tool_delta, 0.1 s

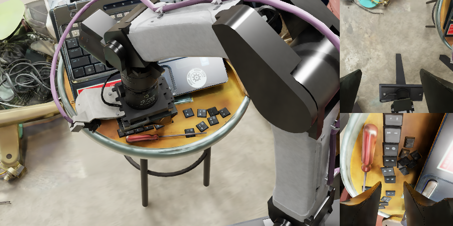R -13 690 391, -2 100 1, -36 -2 93, 32. L -359 396 323, -12 88 46, 97 0 26, 87. Camera 713, 0 87 50, 100 0 0

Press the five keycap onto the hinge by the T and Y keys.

R497496508503499500499 L500500500
